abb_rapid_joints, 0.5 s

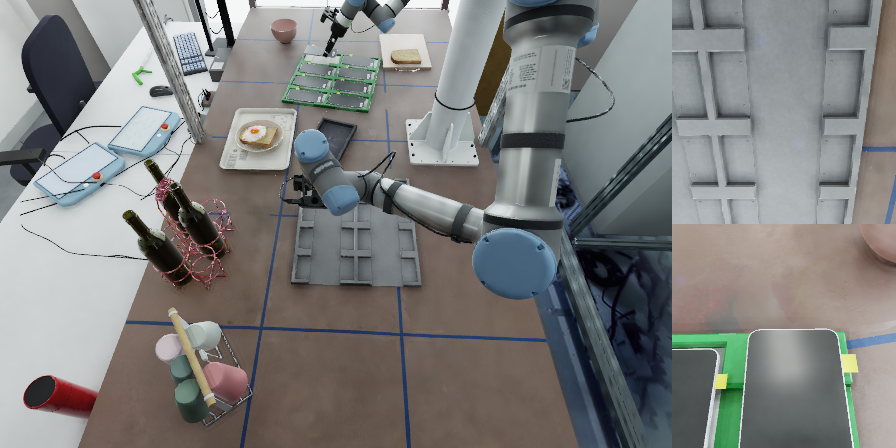R joints 45 -100 93 -36 92 69, 486 -606 46, 47 -7 -88, -17 -99 -1, 76. L joints -58 -92 -103 -126 -140 -147, 445 430 171, -1 -35 -94, 100 -1 0, 88. Camera 369 1127 995, 3 -58 -82, -100 -4 -1
T_ROB_R: MoveAbsJ [44.8,-100.0,93.1,-35.8,91.7,68.8], vmax, fine, tool0;
T_ROB_R: g_MoveTo 76.2;
T_ROB_L: MoveAbsJ [-57.8,-92.3,-103.3,-126.2,-140.3,-146.9], vmax, fine, tool0;
T_ROB_L: g_MoveTo 87.6;

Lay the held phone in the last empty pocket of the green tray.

T_ROB_R: MoveAbsJ [42.5,-98.2,88.1,-32.5,89.9,70.3], vmax, fine, tool0;
T_ROB_R: g_MoveTo 35.3;
